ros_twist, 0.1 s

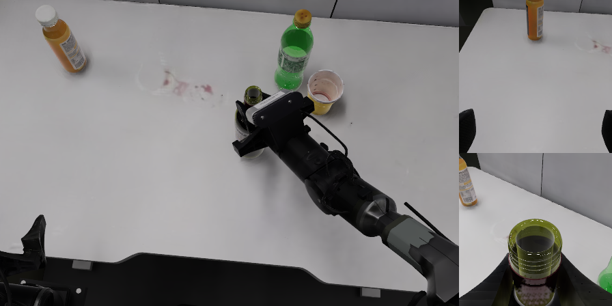R 358 -20 218, 71 58 -39, 64 -77 0, 30. L 110 327 244, 82 9 -57, 11 -99 0, 99. Camera 9 -20 962, 33 3 -94, 10 -99 0

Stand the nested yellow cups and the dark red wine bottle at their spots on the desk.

right_twist: {linear: {x: 0.028, y: 0.111, z: 0.086}, angular: {x: -0.02, y: 0.00, z: 0.15}}
right_gripper: {position: 0.000}
left_twist: {linear: {x: 0.000, y: 0.000, z: 0.000}, angular: {x: 0.00, y: 0.00, z: 0.00}}
left_gripper: {position: 0.099}
